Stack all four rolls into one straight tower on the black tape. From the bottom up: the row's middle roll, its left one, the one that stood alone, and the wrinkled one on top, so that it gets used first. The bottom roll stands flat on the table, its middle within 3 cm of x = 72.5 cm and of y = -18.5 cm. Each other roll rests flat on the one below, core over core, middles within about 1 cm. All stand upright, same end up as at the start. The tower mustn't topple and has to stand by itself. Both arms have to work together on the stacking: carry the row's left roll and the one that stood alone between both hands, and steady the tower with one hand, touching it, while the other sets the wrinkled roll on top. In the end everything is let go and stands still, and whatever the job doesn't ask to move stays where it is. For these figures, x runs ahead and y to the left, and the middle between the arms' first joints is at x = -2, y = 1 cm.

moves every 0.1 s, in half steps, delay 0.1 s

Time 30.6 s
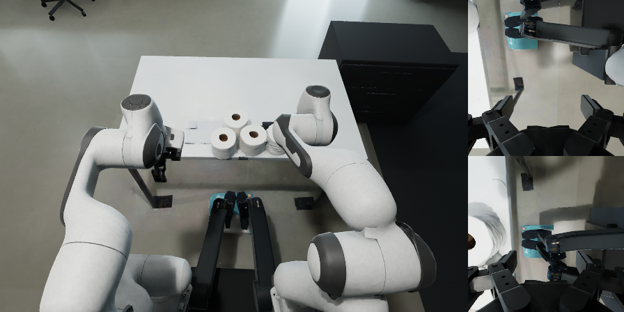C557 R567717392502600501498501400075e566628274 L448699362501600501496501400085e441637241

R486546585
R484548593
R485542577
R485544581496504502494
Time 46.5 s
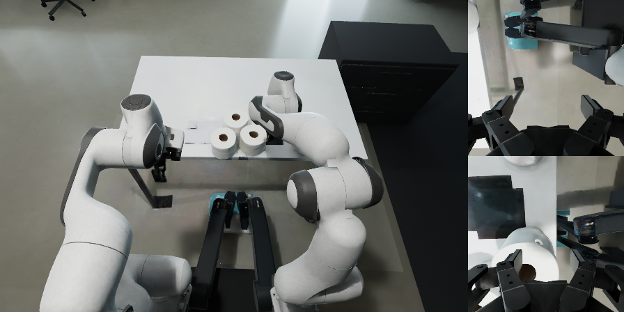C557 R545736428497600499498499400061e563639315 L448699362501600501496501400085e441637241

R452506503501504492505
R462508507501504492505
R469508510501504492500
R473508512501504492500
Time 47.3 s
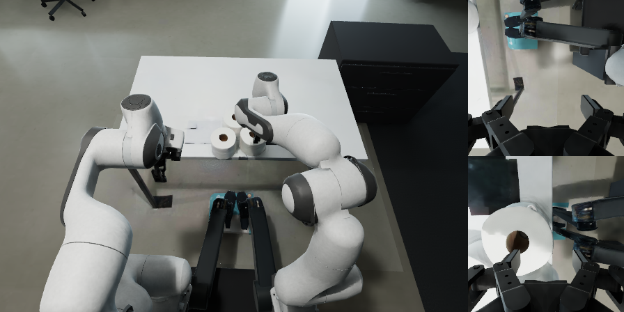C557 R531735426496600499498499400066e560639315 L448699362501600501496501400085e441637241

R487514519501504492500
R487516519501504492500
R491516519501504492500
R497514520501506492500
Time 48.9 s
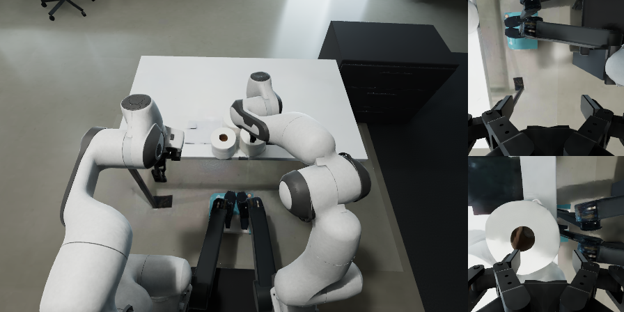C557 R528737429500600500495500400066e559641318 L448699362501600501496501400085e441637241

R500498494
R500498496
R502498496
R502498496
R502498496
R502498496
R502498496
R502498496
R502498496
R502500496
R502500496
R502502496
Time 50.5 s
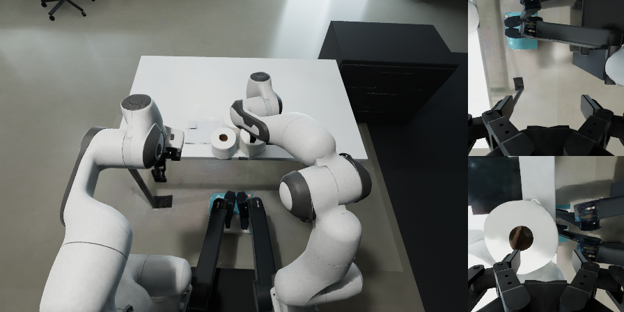C557 R528737428500600500495500400066e559640317 L448699362501600501496501400085e441637241

hold
R502508502
R506516500
R510536499
R514552501
R514566501
R512568503
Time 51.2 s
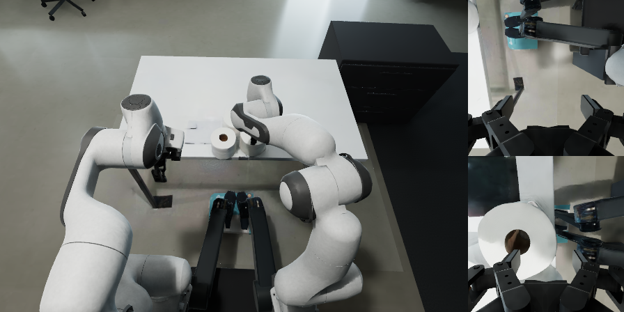C557 R529741427500600500495500400066e559641317 L448699362501600501496501400085e441637241

R509564507
R505558512
R501550516
R499544518
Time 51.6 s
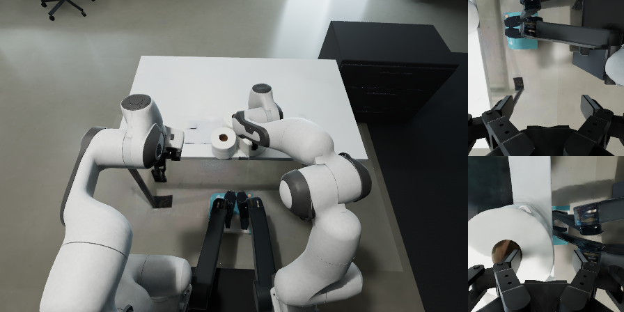C557 R531749426500600500495500400066e559641318 L448699362501600501496501400085e441637241

R499538518
R499530518
R501528516
R501530516
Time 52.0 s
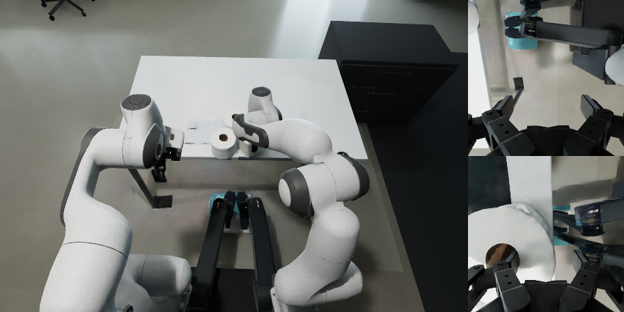C557 R531752426500600500495500400066e559642320 L448699362501600501496501400085e441637241

R501530516
R499528516
R499526516
R499524518
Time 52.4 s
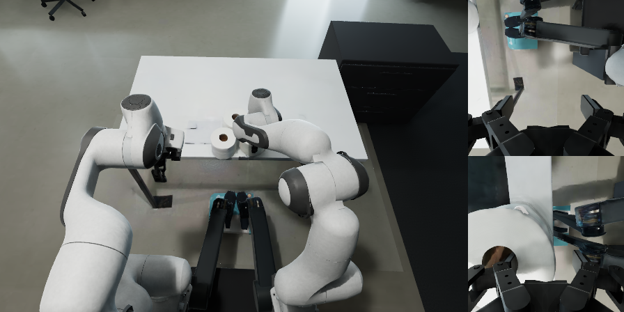C557 R531754426500600500495500400066e559643320 L448699362501600501496501400085e441637241

R499520518
R499518518500498500460
R499518516500498500460
R499516516500498500460
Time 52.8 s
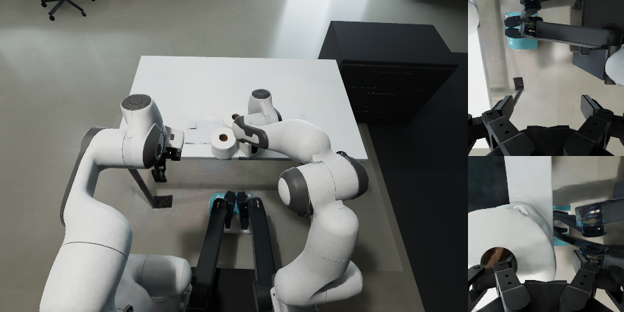C557 R531755426500600500495500400058e559643321 L448699362501600501496501400085e441637241

R499516514500498500460
R499514514500500500465
R499514512500500500469
R499514512500500500469
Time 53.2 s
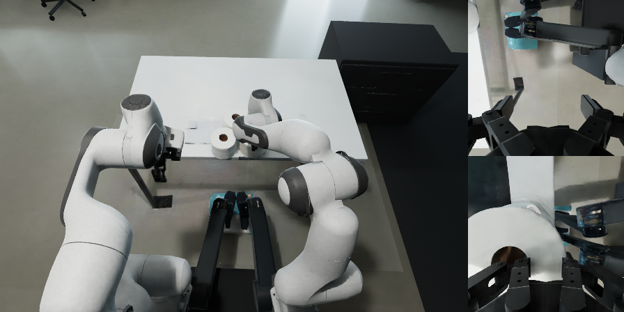C557 R531755426500600500496500400031e559643321 L448699362501600501496501400085e441637241

R499514512500500500469
R499514512
R499514510
R500514506
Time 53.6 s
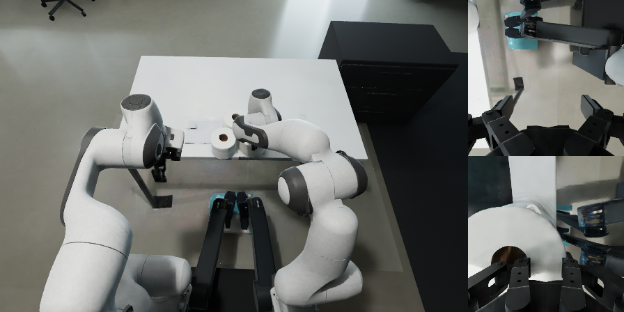C557 R531755427500600500496500400031e559643322 L448699362501600501496501400085e441637241

R500514504
R500514504
R500514504
R500514504
R500514504
R500514504
R500514504
R500514504
R500514504
R500508504
R500502504
R509486507
R515470513
R536456528
R555442538
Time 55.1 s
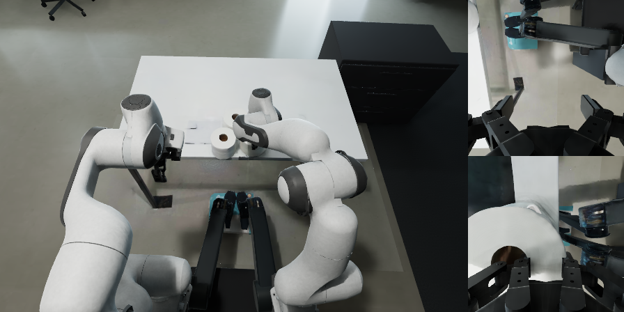C557 R532755429500600501496501400031e559644322 L448699362501600501496501400085e441637241

R550444535
R557450540
R559460542
R565468548
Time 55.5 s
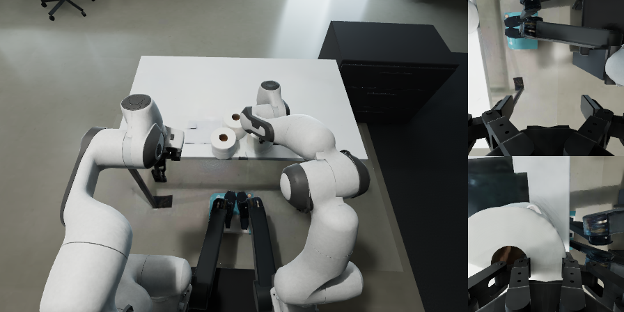C557 R541750435501600501496501400031e561645324 L448699362501600501496501400085e441637241

R545474537
R547478541
R549480543
R557478548
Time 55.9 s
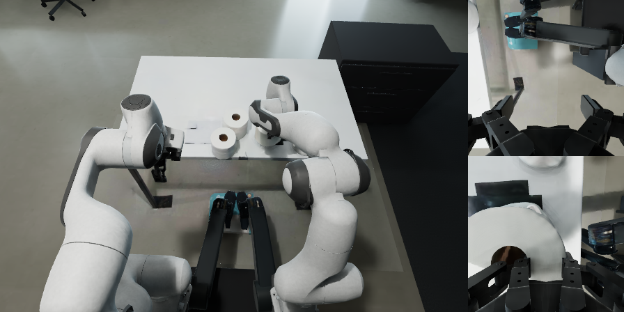C557 R551750441501600501496501400031e564648328 L448699362501600501496501400085e441637241

R541476537
R536482536
R528488530
R526490528
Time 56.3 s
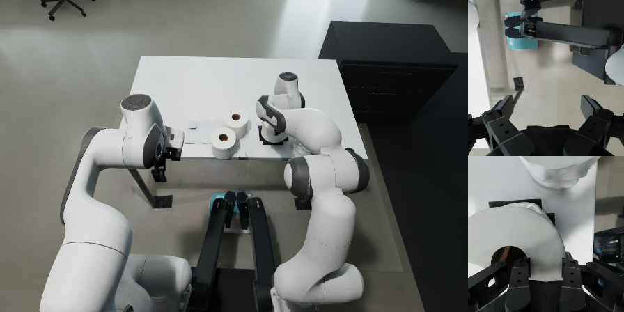C557 R560751447502600501496501400031e566652332 L448699362501600501496501400085e441637241

R515486519
R507490514
R501492508
R496492506
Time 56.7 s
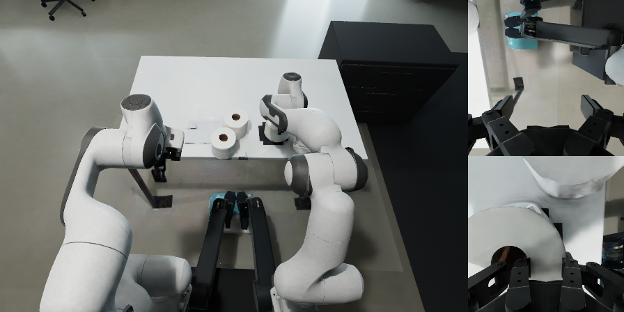C557 R564754450502600500496500400031e567655335 L448699362501600501496501400085e441637241

R496490506
R494492504
R492498503
R492504503
